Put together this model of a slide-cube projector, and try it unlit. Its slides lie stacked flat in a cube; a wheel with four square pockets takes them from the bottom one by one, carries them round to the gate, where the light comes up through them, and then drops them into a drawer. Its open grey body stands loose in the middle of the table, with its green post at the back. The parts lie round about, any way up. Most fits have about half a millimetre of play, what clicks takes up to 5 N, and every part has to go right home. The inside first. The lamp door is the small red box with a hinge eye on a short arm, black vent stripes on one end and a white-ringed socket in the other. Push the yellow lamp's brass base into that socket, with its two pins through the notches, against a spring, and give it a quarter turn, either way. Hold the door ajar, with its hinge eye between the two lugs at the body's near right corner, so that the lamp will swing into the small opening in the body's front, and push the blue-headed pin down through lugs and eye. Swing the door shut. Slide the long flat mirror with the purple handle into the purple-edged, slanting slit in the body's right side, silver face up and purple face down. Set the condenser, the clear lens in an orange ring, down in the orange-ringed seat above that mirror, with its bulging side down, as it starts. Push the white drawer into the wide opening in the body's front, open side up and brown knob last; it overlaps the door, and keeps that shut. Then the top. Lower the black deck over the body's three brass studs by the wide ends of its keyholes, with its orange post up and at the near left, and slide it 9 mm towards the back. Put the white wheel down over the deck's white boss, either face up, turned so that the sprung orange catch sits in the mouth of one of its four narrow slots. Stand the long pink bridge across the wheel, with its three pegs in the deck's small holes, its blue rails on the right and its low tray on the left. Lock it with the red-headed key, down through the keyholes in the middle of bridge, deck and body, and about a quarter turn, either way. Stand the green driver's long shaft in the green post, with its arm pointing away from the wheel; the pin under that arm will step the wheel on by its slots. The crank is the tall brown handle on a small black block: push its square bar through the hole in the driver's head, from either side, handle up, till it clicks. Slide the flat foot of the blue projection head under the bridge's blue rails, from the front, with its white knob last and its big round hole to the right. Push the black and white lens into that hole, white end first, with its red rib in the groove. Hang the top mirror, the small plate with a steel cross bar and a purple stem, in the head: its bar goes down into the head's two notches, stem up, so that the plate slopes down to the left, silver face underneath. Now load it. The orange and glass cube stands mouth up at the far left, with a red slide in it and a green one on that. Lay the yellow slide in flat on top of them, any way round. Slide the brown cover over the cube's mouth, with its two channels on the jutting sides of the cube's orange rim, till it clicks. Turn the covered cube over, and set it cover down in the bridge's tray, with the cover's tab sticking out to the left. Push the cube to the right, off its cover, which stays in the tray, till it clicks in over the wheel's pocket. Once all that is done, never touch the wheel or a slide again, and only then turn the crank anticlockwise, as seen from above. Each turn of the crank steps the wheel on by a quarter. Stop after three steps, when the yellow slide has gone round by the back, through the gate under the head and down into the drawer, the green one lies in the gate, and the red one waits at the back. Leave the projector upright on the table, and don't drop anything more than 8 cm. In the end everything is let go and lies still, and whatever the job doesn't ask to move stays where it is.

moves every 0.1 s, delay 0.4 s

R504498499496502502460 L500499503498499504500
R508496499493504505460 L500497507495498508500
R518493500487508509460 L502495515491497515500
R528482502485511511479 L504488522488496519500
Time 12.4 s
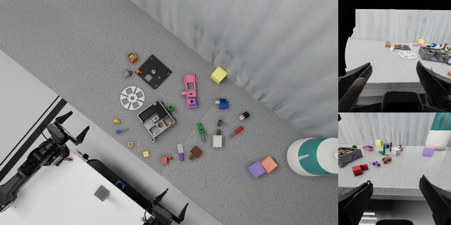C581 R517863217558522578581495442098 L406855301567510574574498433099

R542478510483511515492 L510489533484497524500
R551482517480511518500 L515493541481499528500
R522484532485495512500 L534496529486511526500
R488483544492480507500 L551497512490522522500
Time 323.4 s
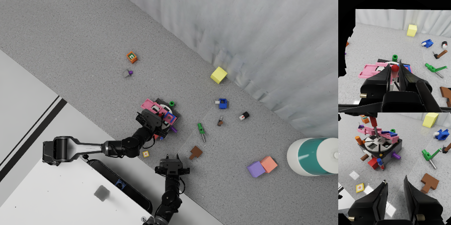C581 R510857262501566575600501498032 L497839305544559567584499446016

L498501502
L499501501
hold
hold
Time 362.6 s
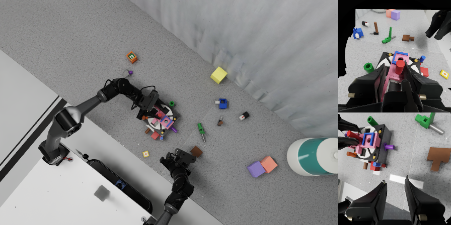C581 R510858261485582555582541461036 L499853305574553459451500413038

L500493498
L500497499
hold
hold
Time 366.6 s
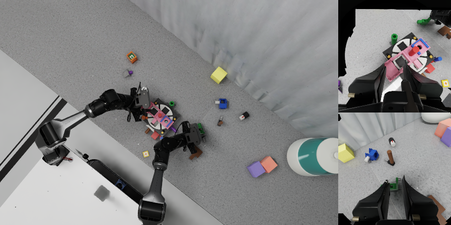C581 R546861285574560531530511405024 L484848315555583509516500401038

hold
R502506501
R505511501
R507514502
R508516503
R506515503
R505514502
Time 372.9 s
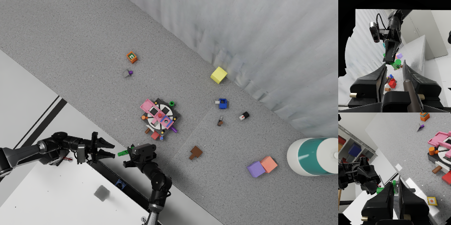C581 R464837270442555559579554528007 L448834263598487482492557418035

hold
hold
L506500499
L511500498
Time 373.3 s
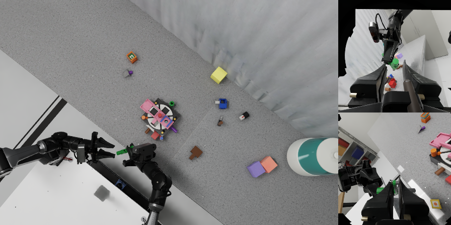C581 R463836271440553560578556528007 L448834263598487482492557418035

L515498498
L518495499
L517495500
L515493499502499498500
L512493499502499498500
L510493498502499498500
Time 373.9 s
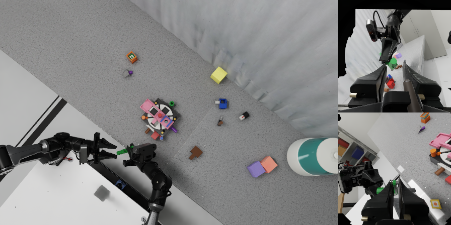C581 R463836271441553560578556528007 L452835262598489482491555417035

L506493499502500498500
L504493499502500498500
L503493498502500498500
L502493498502500498500
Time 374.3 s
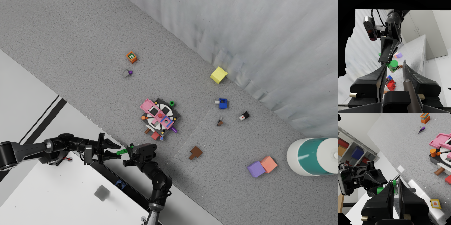C581 R463836271441553560578556528007 L455835262598489483492555417035

L502493498502501498500
L502493499502501498500
L501494498
L500496499
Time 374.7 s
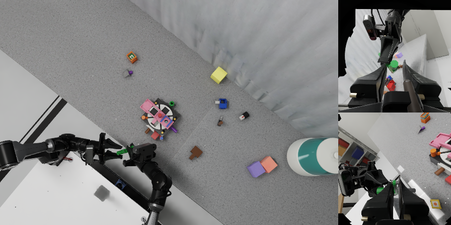C581 R463836271441553560578556528007 L456835262598489483492555417035

L500498499
hold
hold
hold
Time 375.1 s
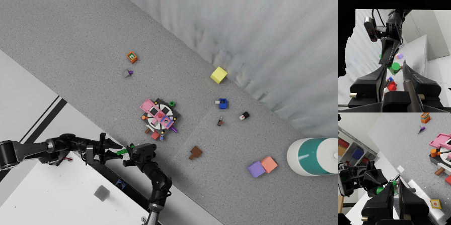C581 R463836271441553560578556528007 L457834262598487483493556418035

L499499500501500500466
L499499500500500500466
L499499500500500500478
L500500500500500500479
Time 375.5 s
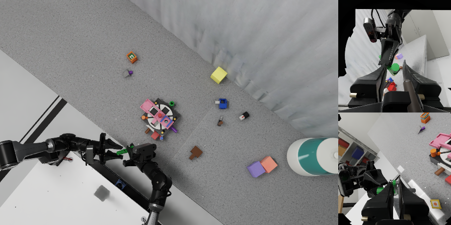C581 R463836271441553560578556528007 L457834261598488482492557418035

L500500500500500500479
hold
hold
hold
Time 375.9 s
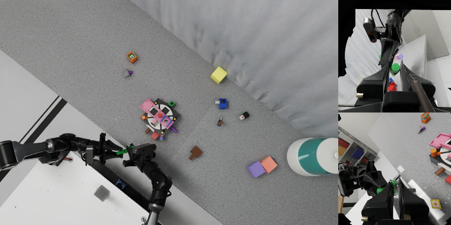C581 R463836271440553560578556528007 L457834261598488482492557418023

hold
R500501500499500500517
R500501500500500500517
R500501500500500500512
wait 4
R504497496
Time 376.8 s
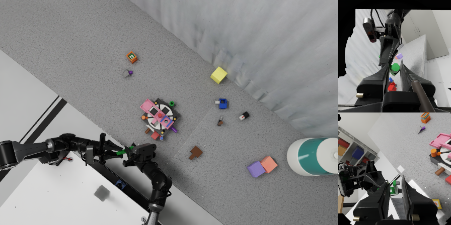C581 R463836271440553560578556528023 L457834261598488482492557418023

R508493491
R510490487
R511488485
R511488485
R511487486
R507490490
R503494495
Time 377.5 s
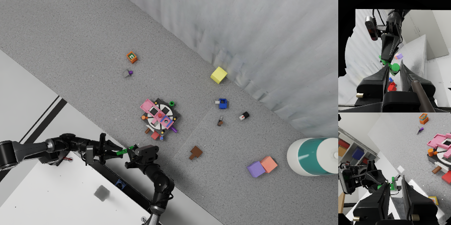C581 R466834268441553561578556527023 L457834261598488482492557418023

R500497499
R500499500
hold
R508502504501500498500 L506496505500496502490
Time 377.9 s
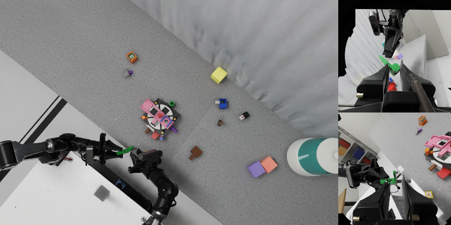C581 R469831264440553561578556528023 L457834261598488482492557418023

R516505508502500496500 L512493511500493505490
R530512514504500492500 L518483519497486511490
R541518519505500490500 L521475524493482515490
R552523523506500487500 L530476527485481522490
R559525526506500485500 L538480529478483526490
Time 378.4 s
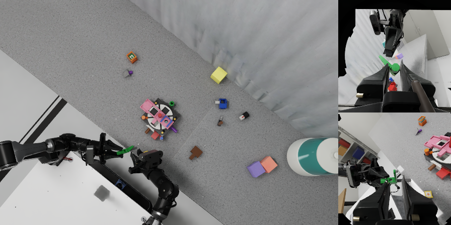C581 R471830265442553561579554529023 L458833263598489485494557418023

R563527527506500483500 L543487537478482523490
R565527527507500482500 L546494548482480519490
R565527527506500482500 L544496556488478514490
R565526526506499482500 L540492561490477509490
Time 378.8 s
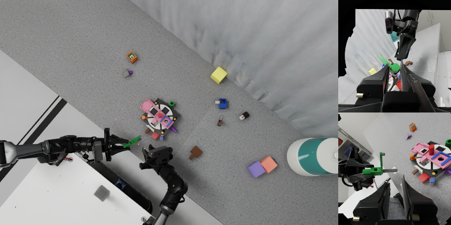C581 R486837271448556564585543531023 L468823272600508505501546411023

R564525526505499482500 L537489564491475506490
R563524525505498481500 L536486565491474505490
R555519521504498483500 L538493563488475507490
R547515517503498485500 L539501560484476510490
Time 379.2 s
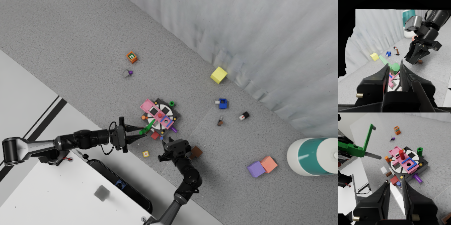C581 R507846280458560568591525534023 L485822288593528523515529405023

R535509512502499488500 L535515549478476512490
R527505509502499490500 L530523539475476514490
R515499505502499493500 L517523528478477512490
R508495502502499495500 L505518522481477510490
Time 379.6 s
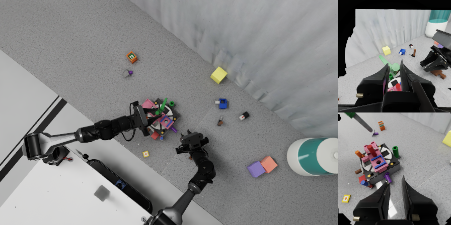C581 R526855288467564569593508536023 L501823309582540542539515409023

R503492500502500497500 L494509516490481507490
R502491499502500497500 L489501512497485506490
R501491499501500497500 L487487509502491503490
R501491499501500497500 L486477509505494501490
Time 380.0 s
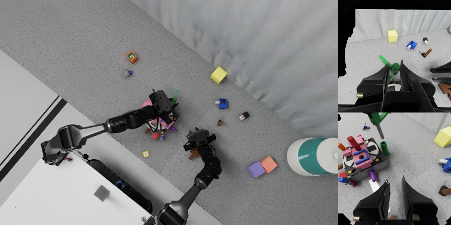C581 R533859290470566569593503537023 L513839318562565544559498419023

R501491499 L486470506506496499490
R500492499 L485467506506497499490
R499494500 L485468506507497499490
R500497500 L485468506507498499490
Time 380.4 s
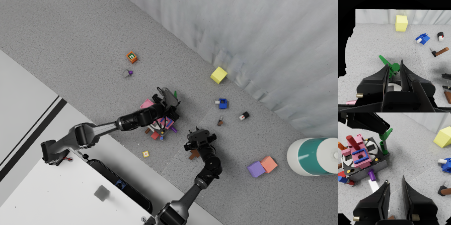C581 R533859290471566569593502537023 L514848320553573544568495427023

L487471506506498499490
L489479506505498500490
L493491506503498501490
L498498503
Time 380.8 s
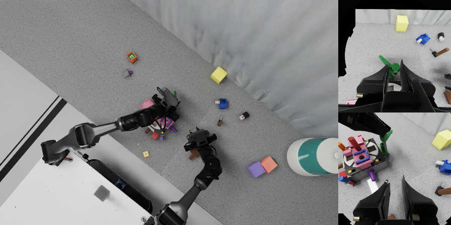C581 R533857290472566570593500537023 L513845320553571546568496427023

hold
hold
hold
L501502501
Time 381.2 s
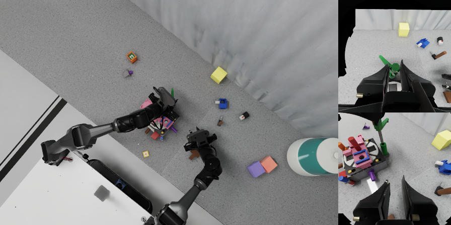C581 R533857290472566570593500537023 L510839321552570550570499428023

L500504502
L500505502
L500506502
L501505501
L501504501
L500503500
L500502500
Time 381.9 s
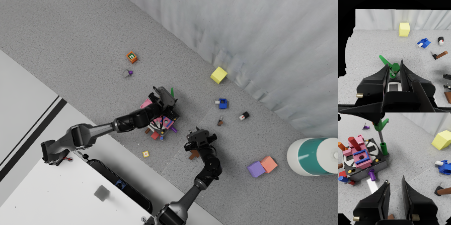C581 R533857290472566570593500537023 L510840322552570550570499428023

hold
hold
hold
L500502500
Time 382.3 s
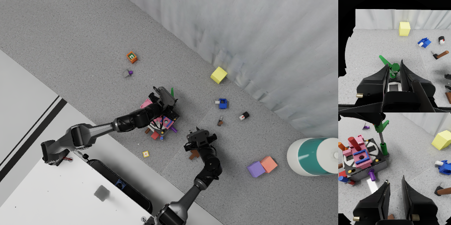C581 R533857290472566570593500537023 L510841322552570550570499428023

L500503500
L500504500
L500505500
L500505500
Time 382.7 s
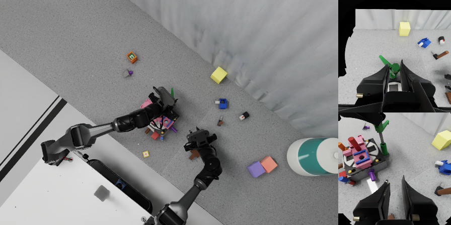C581 R533857290472566570593500537023 L510841322552569550570499428023

L500505500
L501503500
hold
hold
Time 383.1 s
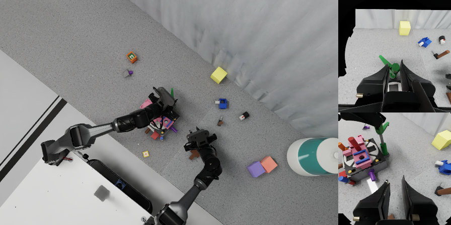C581 R533857290472566570593500537023 L510843322552569550570499428023

hold
L501506500
L501512500
L501516500
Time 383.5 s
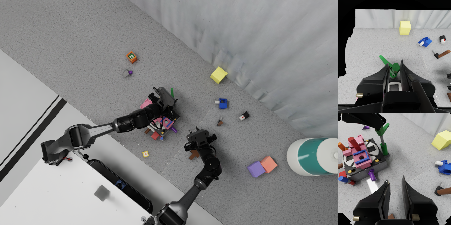C581 R533857290472566570593500537023 L510843322552569550570499428023

L501516500500501501490
L501511499
L500508500
L500508500
L500509500
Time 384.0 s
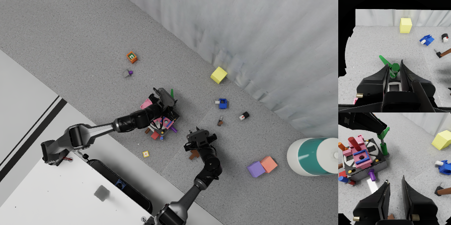C581 R533857290472566570593500537023 L510848322552570549570499428023

L500506500
L500505500
L500504500
L500504500
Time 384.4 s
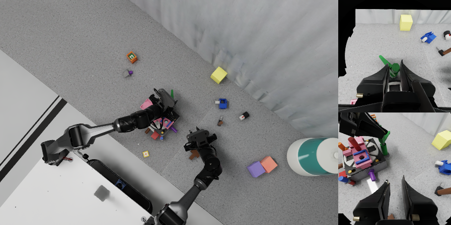C581 R533857290472566570593500537023 L510851322552570549569500428023

L500504500
L500503500
hold
L500502500
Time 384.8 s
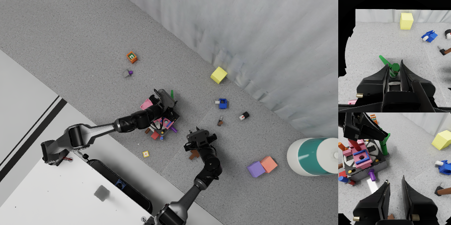C581 R533857290472566570593500537023 L510853322552570549569499428023

hold
L500502500
hold
hold
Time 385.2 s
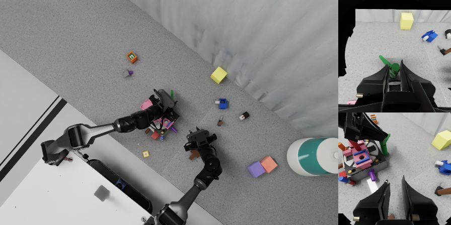C581 R533857290472566570593500537023 L510853322552570549569499428023

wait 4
L500501500500500500523
L500500500500500500523
L500500500500500500519
hold
hold
hold
R496492494499501500510 L496491497
R493485488499502501510 L492482494
